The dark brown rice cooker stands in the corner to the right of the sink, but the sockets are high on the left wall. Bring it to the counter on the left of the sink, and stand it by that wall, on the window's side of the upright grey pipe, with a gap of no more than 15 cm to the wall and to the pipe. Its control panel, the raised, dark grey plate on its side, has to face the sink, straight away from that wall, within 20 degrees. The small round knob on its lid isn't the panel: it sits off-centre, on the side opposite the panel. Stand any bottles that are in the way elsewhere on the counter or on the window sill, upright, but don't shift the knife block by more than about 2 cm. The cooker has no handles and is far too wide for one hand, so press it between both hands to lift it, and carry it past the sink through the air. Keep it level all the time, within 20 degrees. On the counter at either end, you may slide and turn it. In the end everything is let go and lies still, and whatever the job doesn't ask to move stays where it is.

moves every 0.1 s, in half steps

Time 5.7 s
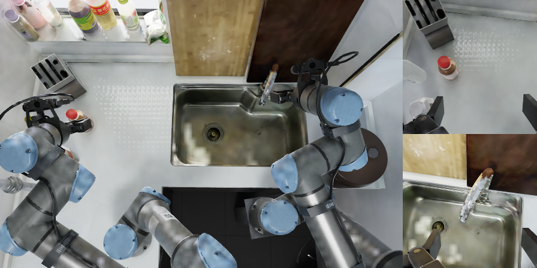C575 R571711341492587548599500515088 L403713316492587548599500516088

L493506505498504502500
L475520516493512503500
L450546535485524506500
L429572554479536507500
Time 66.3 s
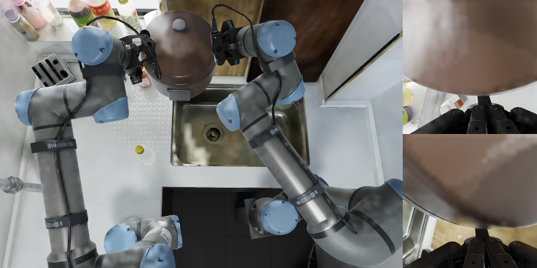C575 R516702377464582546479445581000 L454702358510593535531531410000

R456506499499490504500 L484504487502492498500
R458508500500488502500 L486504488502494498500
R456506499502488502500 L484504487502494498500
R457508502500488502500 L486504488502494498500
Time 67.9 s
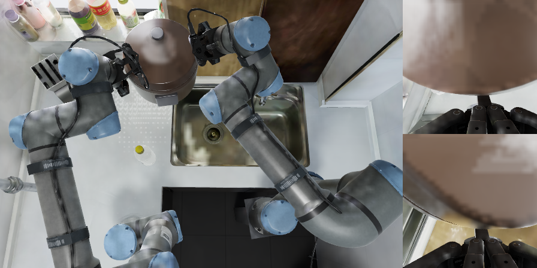C575 R500709380458582539467446577000 L442709351505593536544531416000

R479498495499494504500 L503496496
R479498495 L503496496504500499500
R481496493 L505494497
R481496495 L504496499502498498500
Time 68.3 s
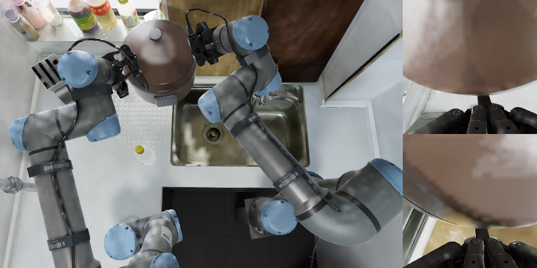C575 R499710380457582539466446577000 L441709351504593537545531416000

R481496493502496502500 L504494499
R483498495 L504496499
R483496493 L504496499
R483498493500494502500 L504496499
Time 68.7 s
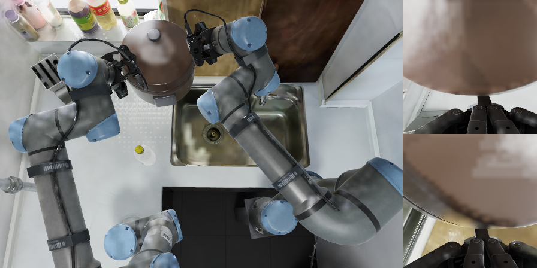C575 R498710380457581539466445576000 L440710350504593536546531417000

R483498493 L504496499502500498500
R483498493 L506494499
R485496494 L506494499
R483496493 L504494499
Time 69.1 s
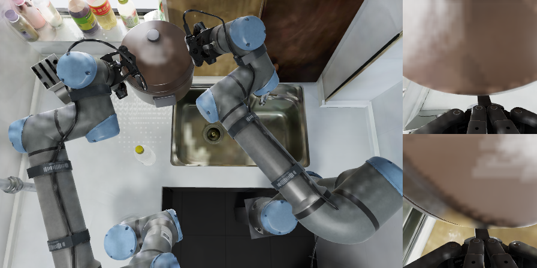C575 R497711381457582538465446576000 L439710350504593536546531417000

R481496493 L504494499504500499500
R481496493499496504500 L504494499
R483496493 L504494499
R485496494 L506494499
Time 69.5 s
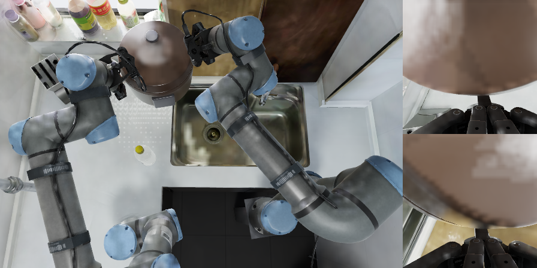C575 R496711381456581538465446576000 L438711350503593537547531417000

R487494494 L508492501
R489496494 L510492502
R489494494 L510492502
R489494494 L510492502
R489494494 L510492502
R489494492 L510492502
R489494492 L510492502
R479500495500494502500 L501496496502498498500
R468504495500490502500 L493502491502494498500
R458508496500488502500 L486506486502492498500
R458506494500488502500 L486506486502492498500
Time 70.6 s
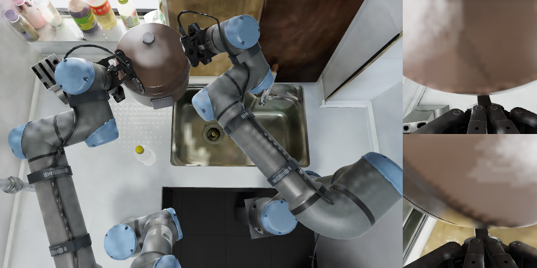C575 R492713381455582536461446575000 L436712348502593537550531419000

R456508495500488502500 L484506487502494498500
R458506496500488502500 L486506488502492498500
R458508496501490504500 L484506487504492501500
R462506494501490504500 L488504488504494501500
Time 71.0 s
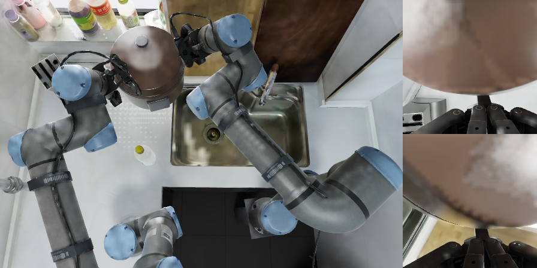C575 R486715381453581534458445572000 L432715345500593537555531422000

R463508492500490502500 L486504488502494500500
R463510492498490502500 L488506488502494498500
R460508494500490502500 L486508486502492498500
R458508494500490502500 L488508486502494498500
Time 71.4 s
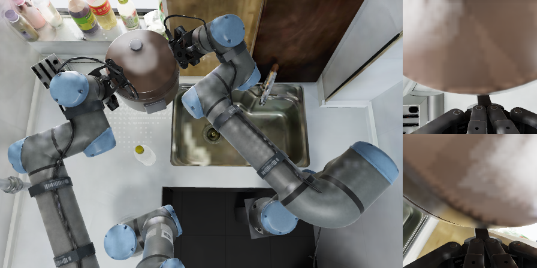C575 R481718381451582531454446570000 L429717343499593537558531425000

R460508494500490502500 L488506488502494500500
R461508492500490502500 L486506488502494500500
R459508492500488502500 L486506488504492501500
R461506492500490502500 L488506488504492499500
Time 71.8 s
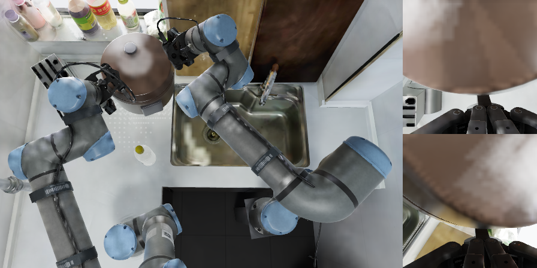C575 R476720381450582528450446568000 L426720340496593537562531428000

R461506492500490502500 L488506488502492498500
R461508490500490502500 L488506488502494498500
R461508492502490502500 L488506486502494500500
R461508490500490502500 L488508486502494500500
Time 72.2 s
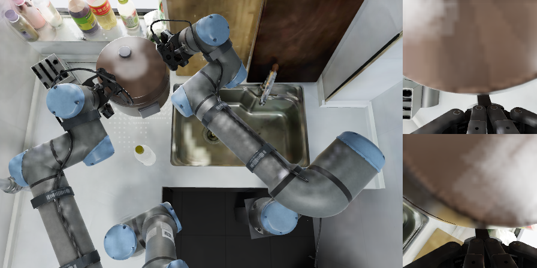C575 R471723381448582526447446565000 L423722338495593537565531431000

R459508490500490502500 L486506488502492500500
R459510490500488502500 L486508488502492498500
R459510490500488502500 L486508488504492501500
R463506490499490504500 L488506488504494501500
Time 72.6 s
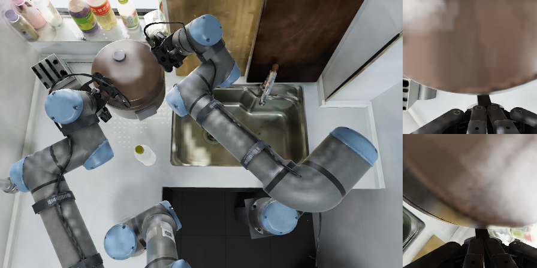C575 R465726381447582523444446562000 L419725335493593536569531435000

R463508490500490502500 L490506488504494501500
R463508488500490502500 L490506488502494498500
R461510488500490502500 L488508486502492498500
R461508488500490502500 L488506488502492500500
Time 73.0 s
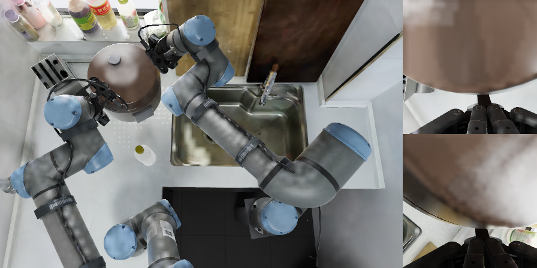C575 R460728380446582521441446560000 L416727332491593536572531438000

R459508490500490502500 L488508486502494500500
R459508490500490502500 L488508488502494500500
R461508488500490502500 L488508486504494501500
R463506488500490502500 L490506488504492501500
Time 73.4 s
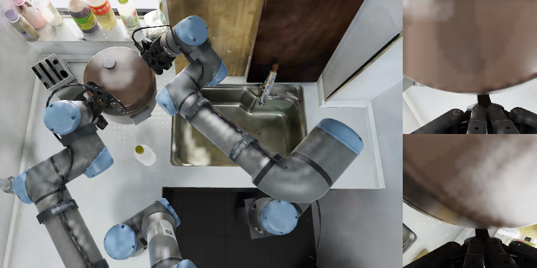C575 R455731380445582518438446557000 L414730329489593536575531442000

R464506486500490502500 L488506488502492500500
R462508486500490502500 L488506488502492500500
R462510486500490502500 L488508488502494500500
R462508486500490502500 L490508486504494501500
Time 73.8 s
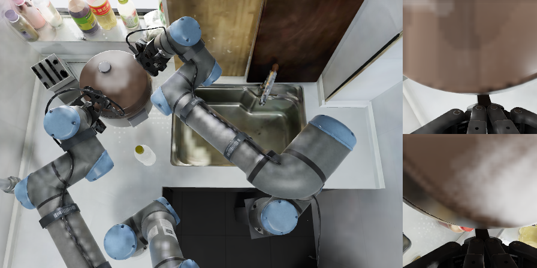C575 R449733379444582515435446553000 L411733327487593535578531445000

R462508486500490502500 L488508488502494500500
R462508486500490502500 L490508486502492500500
R462508486500488502500 L488508488502492500500
R464508486500490502500 L490506488504492501500
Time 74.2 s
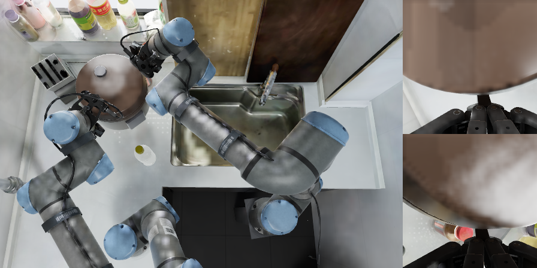C575 R444736378444582512432446550000 L408735324486593534581531449000

R464506486500490502500 L488506488504494501500
R464508484498490502500 L490506488502494500500
R462508484500490502500 L488508488502494500500
R462510484500490502500 L490508488502492500500
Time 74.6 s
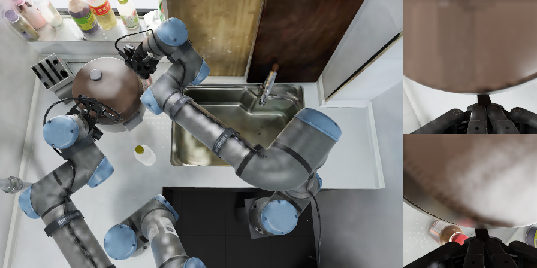C575 R439738377443582509430446547000 L406738321484593533583531453000

R462510484500490502500 L488508486504492501500
R462508484500490502500 L490506488502492500500
R462508482498490502500 L488506488502494500500
R466508485500490502500 L490506488502494500500
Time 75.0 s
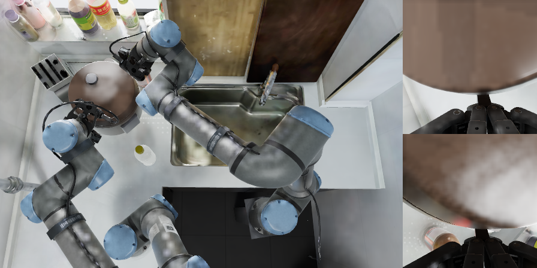C575 R434741376442581506428446543000 L403740318482593533585531458000

R464508482500490502500 L490510488502494500500
R466510485500490502500 L492508489504492501500
R462508482500490502500 L490508488502492500500
R462508482498490502500 L490506488504492501500
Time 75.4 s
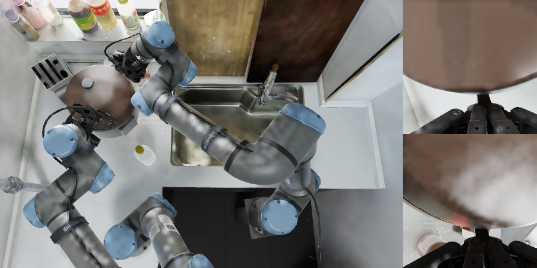C575 R428744374442581504426445539000 L401743316481593532587531462000

R464508482498492500500 L488508488502494500500
R464510482498490502500 L490508488502494500500
R464510482500490502500 L490508488502494500500
R466508483500490502500 L490506488502494500500
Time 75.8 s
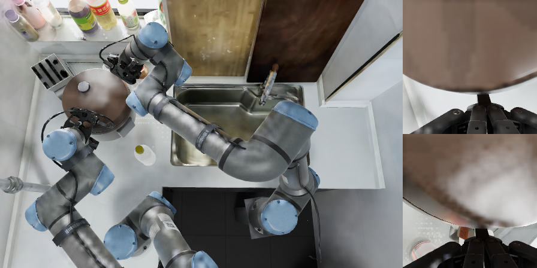C575 R423746373442581500424446536000 L399745313480593531589531466000

R465506480500492502500 L488506488504492501500
R467508481500490502500 L490506488504492501500
R465510480500490502500 L490508488502492500500
R464508482500490502500 L490508488502494500500
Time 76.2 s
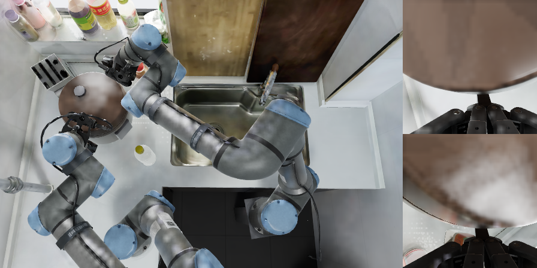C575 R418748371442581498423445532000 L397748310478593530590531471000

R465510480498490500500 L490508488502494502500
R465510480498490500500 L490510488502492502500
R465510480500490500500 L490508488502492500500
R467508481500492502500 L490508488502492500500
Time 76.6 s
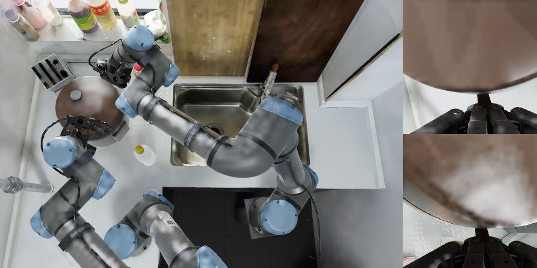C575 R413751369442582495421446528000 L395750307476593529592531475000

R467508481500490502500 L489506490504494501500
R467508481500490502500 L491508491502494500500
R467510479500490502500 L488506488502494500500
R467510479498492502500 L492508489502494500500
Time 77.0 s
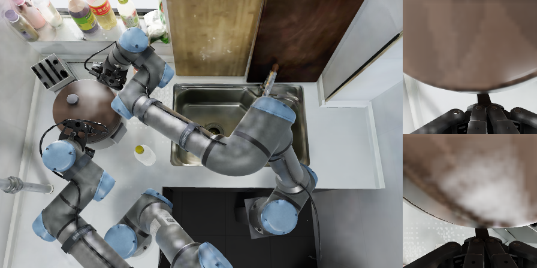C575 R408754367442581492420446524000 L393753305475593528593531479000

R465508478498490502500 L490508488502492502500
R465508480500490500500 L490508488502492502500
R465510478500490500500 L488508488502492502500
R469508479500492502500 L490506488502494500500
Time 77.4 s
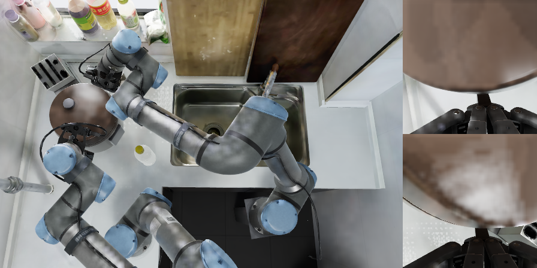C575 R403756365443582490419446520000 L391755302474593526594531484000

R469510479498492502500 L491506491502494500500
R469508479498490502500 L491506491502494500500
R467510479498490500500 L492510489502492500500
R467508477500490500500 L488508488504492503500
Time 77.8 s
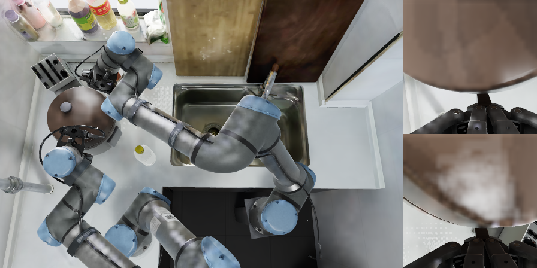C575 R398759363444581486418446517000 L389758300473593525594531488000

R467508477500492502500 L488508488504492503500
R467510477500492502500 L490508488502494502500
R467510479498490502500 L489508490502494500500
R467508479500490500500 L489506490502494500500
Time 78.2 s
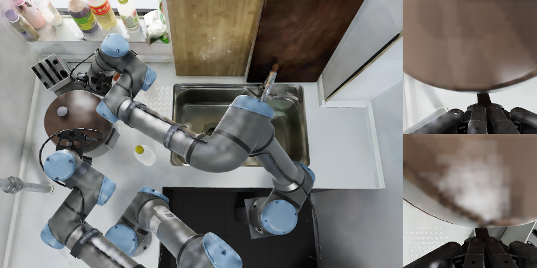C575 R393761361444581484417446513000 L387760297472593524595531493000

R469508479500490500500 L489506490502494502500
R469508477500492500500 L491506491502494502500
R467510477498492502500 L490508488502492502500
R467510475498492502500 L490508488502492500500
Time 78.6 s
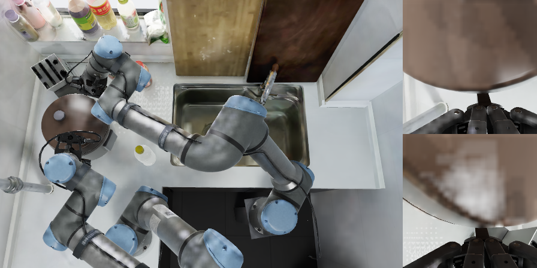C575 R388763359445581482417446509000 L385763295470593522595531497000

R469510477498490502500 L490508488502492500500
R469508477500490500500 L489508490502494502500
R467508477500490500500 L489508490502494502500
R469508477500492500500 L489506490502494502500
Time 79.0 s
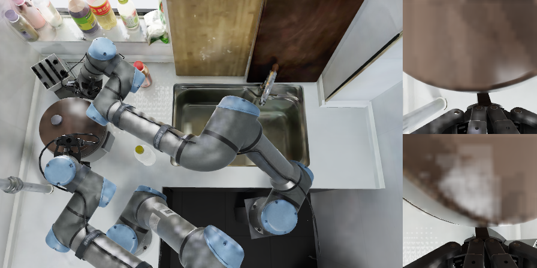C575 R383766356446582479416446505000 L384765292469593521595531501000

R469510475498492502500 L489506490502492500500
R471510475498492502500 L489506490502492502500
R469510475498490502500 L490508488502492502500
R467508475500490500500 L490508488502494502500
